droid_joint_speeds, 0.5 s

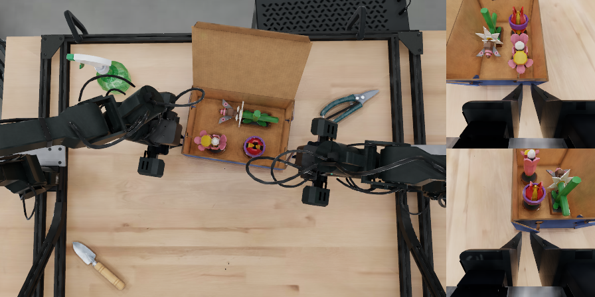R joints -7 75 32 -13 0 1, 40 -157 79, 8 56 -82, 99 -15 -1, 13. L joints 24 89 45 -16 18 27, 90 122 78, -10 -56 -82, -99 15 2, 13. Camera -1 -3 847, 9 2 -100, 0 -100 -2

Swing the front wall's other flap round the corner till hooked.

[-0.05, 0.13, 0.09, 0.04, -0.02, -0.03, 0.83, 0.00, -0.01, -0.01, 0.01, 0.01, 0.00, 0.84]
